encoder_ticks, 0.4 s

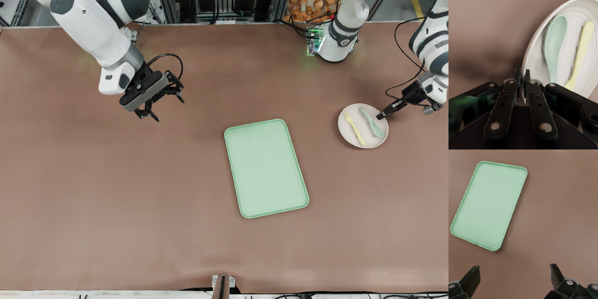R joints 17 -4 17 -126 21 142 -9, 480 -147 307, 17 37 -92, 53 -82 -23, 86. L joints -4 11 34 -150 -65 139 60, 361 663 33, 22 -43 -87, 42 -76 49, 5. Camera 828 27 937, -34 -2 -94, 0 100 -2
2245,1999,2236,620,2287,3661,1944,86,2004,2178,2436,340,1311,3628,2729,5

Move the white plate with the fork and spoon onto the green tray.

2245,2000,2236,620,2287,3661,1944,86,1997,2078,2456,306,1411,3637,2646,0
